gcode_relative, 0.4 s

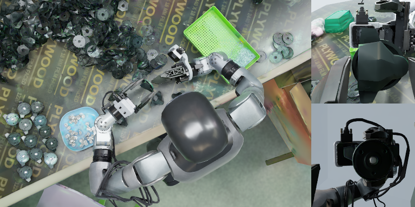R 211 -8 144, 20 92 34, 10 32 -94, 78. L 205 41 155, 17 -99 -1, -97 -16 -20, 46. Camera 83 85 1195, 6 -4 -100, -51 -86 1

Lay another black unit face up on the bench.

T1 G91 G1 X0.0 Y0.9 Z0.0 A0.0 B-0.2 C0.2 S78.3
T2 G91 G1 X1.4 Y-4.0 Z0.7 A-2.1 B0.3 C1.4 S33.1
